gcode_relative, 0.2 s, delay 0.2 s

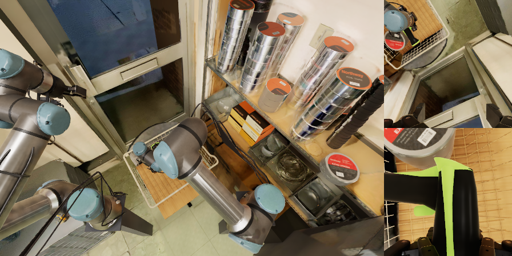R 312 187 -322, 4 -9 -99, -90 -44 1, 57. L 378 418 305, 46 1 -89, 1 100 2, 88. Camera -162 -43 889, 54 -2 -84, -3 -100 0

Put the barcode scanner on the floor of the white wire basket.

T1 G91 G1 X-0.1 Y0.0 Z-10.9 A0.0 B0.0 C0.0 S17.1
